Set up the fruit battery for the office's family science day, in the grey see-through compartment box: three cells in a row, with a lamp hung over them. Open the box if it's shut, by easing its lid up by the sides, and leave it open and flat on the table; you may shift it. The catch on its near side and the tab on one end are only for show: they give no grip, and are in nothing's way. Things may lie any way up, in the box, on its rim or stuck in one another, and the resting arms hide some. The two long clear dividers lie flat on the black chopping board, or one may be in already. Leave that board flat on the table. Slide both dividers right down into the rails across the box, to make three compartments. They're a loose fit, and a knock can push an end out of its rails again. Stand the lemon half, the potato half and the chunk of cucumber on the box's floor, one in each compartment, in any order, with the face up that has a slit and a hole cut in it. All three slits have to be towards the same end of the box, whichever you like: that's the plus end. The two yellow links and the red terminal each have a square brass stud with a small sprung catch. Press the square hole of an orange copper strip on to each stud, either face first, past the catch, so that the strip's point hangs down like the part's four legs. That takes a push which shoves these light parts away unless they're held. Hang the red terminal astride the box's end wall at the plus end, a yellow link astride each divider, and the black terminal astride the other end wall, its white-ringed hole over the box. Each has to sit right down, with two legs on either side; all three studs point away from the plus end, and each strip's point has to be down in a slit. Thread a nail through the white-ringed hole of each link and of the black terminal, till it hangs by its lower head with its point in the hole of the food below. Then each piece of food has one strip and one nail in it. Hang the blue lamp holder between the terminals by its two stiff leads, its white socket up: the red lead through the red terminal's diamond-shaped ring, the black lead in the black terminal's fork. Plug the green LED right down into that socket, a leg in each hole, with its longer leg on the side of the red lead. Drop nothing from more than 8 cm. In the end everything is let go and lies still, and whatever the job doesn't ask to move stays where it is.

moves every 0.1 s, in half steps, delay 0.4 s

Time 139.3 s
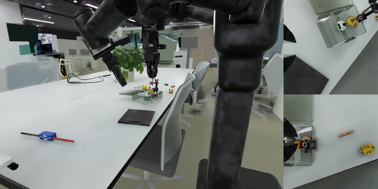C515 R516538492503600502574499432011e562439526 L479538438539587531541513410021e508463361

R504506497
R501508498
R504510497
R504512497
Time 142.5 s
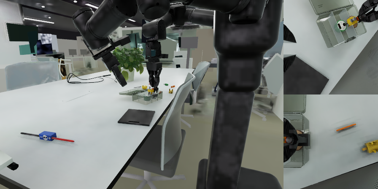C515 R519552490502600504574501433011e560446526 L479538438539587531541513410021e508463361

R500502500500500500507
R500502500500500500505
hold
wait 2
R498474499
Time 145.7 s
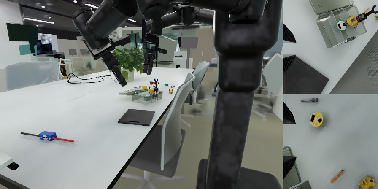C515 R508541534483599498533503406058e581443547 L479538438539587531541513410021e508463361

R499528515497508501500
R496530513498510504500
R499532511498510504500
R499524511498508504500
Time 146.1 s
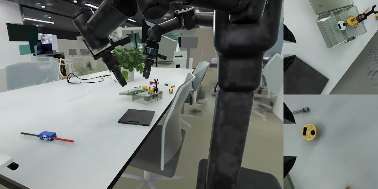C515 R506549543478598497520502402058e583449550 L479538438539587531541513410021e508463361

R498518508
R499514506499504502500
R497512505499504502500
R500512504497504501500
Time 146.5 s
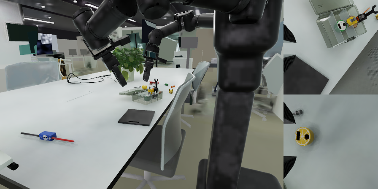C515 R505555546476597498514501401058e583452551 L479538438539587531541513410021e508463361

R498512504
R498512504499504502500
R498508504
R502504501
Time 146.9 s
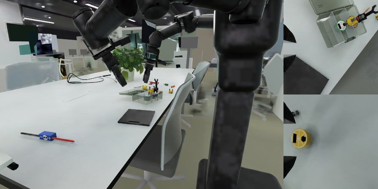C515 R505558547474597498512501401058e584454552 L479538438539587531541513410021e508463361

hold
hold
hold
hold
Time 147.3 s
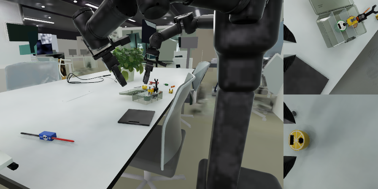C515 R505560548474596498509500400058e584456552 L479538438539587531541513410021e508463361

R498510499500504500500
R496518498
R496518498498504499500
R498510499
R497508501
R496510498
R496512498500502500500
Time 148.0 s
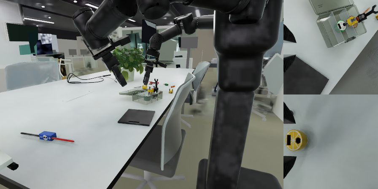C515 R505562548474596498507500400058e584457552 L479538438539587531541513410021e508463361

R498512499
R498510499500504500500
R498506499500502500473
R496502498500500500473
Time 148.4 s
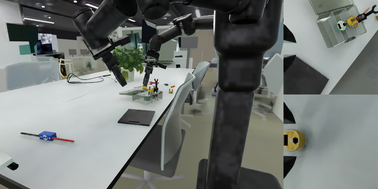C515 R504564548474596498506499400058e583458551 L479538438539587531541513410021e508463361

R496500500500500500479
R498500499500500500490
R498500499500500500490
R498500499500500500490
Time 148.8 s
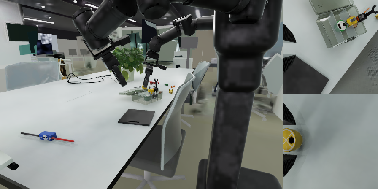C515 R504566548474597498504499400047e582459551 L479538438539587531541513410021e508463361

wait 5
R499468484500494500490
R499436470500490500490
R492432454501484503490
R492452445501480503490
R495464437500480500490
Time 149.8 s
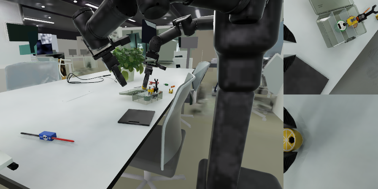C515 R504566547474597498505499400042e582459551 L479538438539587531541513410021e508463361

R493468432500480500490
R492472429499480502490
R497476429500480500490
R496480431502480501490
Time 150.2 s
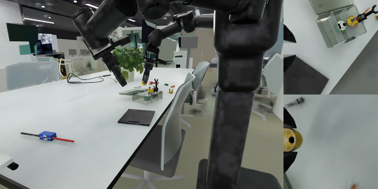C515 R504555537474597495516500401042e582453551 L479538438539587531541513410021e508463361

R493482428501478503490e482500487
R495486428500480500490e480502486
R494490426498480499490
R495492424500480500490
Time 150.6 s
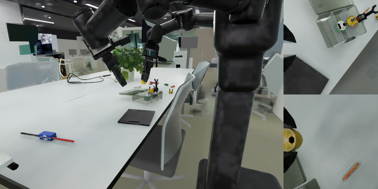C515 R503551523475597492530499405042e579450548 L479538438539587531541513410021e508463361

R498494428500480500490
R498496428500480500490
R495496428500480500490
R496498427500480500490
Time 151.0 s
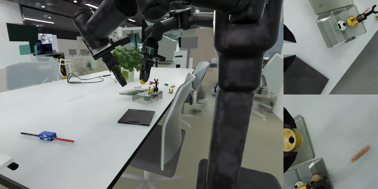C515 R501548508477596488543499410042e574450544 L479538438539587531541513410021e508463361

R497500429502480501490
R497504429500480500490
R497504434500480500490
R496502458499488502490
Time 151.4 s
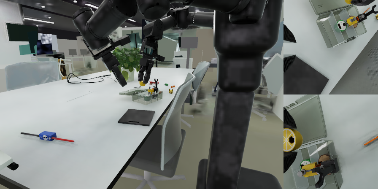C515 R501547495478597485554499416042e569449539 L479538438539587531541513410021e508463361

R496504467499492502490e488516488
R498508468500492500490e487518485
R499508466500492500490
R496506476500492500490
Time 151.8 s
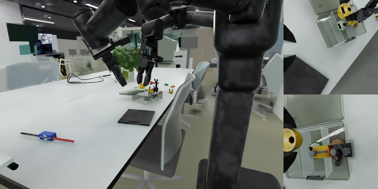C515 R500548480481597482566499425042e563449531 L479538438539587531541513410021e508463361

R496504480500494500490
R497504483
R497502487500496500490
R497502487
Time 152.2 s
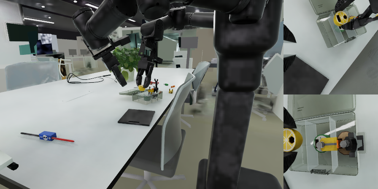C515 R500550473482596481570499429042e560452528 L479538438539587531541513410021e508463361

R496502489501496503490e496514498
R498502490e498516499
R501502489
R500500496
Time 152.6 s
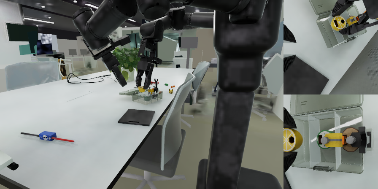C515 R500551470483597480573499431042e559452526 L479538438539587531541513410021e508463361

hold
hold
hold
R498510504501498498490
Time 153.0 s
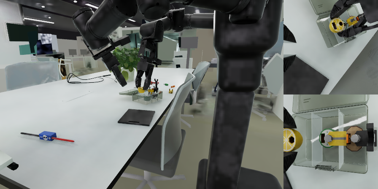C515 R499551468482596480574500432042e558454525 L479538438539587531541513410021e508463361

R499524506
R502538505
R501542503
R502528501
R502524501
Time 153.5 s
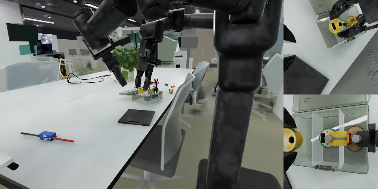C515 R499552468482596480574500433042e558455525 L479538438539587531541513410021e508463361

R497522501e498528499
R501524503e498530499
R501518498
R499512502
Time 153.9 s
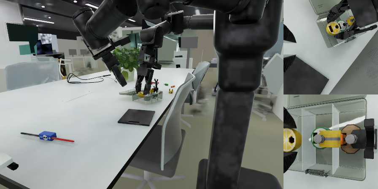C515 R500559468483597480574500433042e558459524 L479538438539587531541513410021e508463361

R497510501
R498512504
R499514502
R499514502
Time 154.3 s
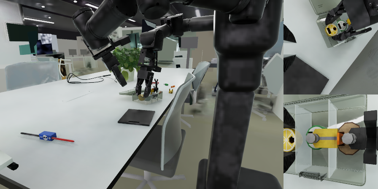C515 R500563468483597480574499433042e558463524 L479538438539587531541513410021e508463361

R500510500
R500504500e500514500
Re500512500
hold
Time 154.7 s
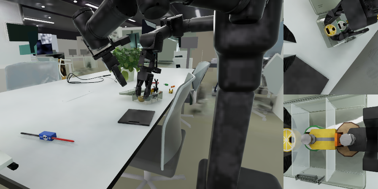C515 R499565468483597481574500433042e558464524 L479538438539587531541513410021e508463361

R497500505
R497500505
hold
hold
